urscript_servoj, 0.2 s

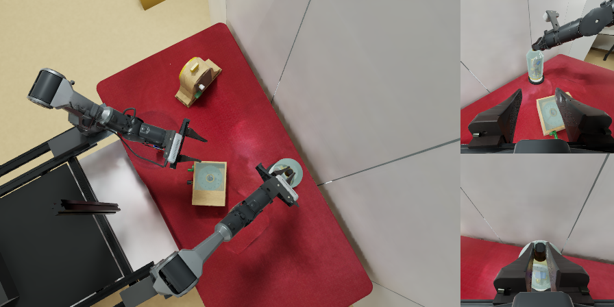R joints 13 101 -63 1 -10 -3, 510 -204 241, 90 19 -40, 21 -98 0, 19. L joints -48 84 -38 -16 -23 13, 291 -6 252, 69 -65 -34, -69 -73 0, 61. Camera 283 -223 1397, 8 14 -99, 88 -48 0
servoj([0.2242, 1.7596, -1.0946, 0.0188, -0.1824, -0.0575]) # right
rq_move(207) # right
servoj([-0.8385, 1.4648, -0.6659, -0.2781, -0.4042, 0.2182]) # left
rq_move(99) # left

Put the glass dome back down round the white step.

servoj([0.2228, 1.7685, -1.0864, 0.0383, -0.1822, -0.0732]) # right
rq_move(255) # right
rq_move(101) # left
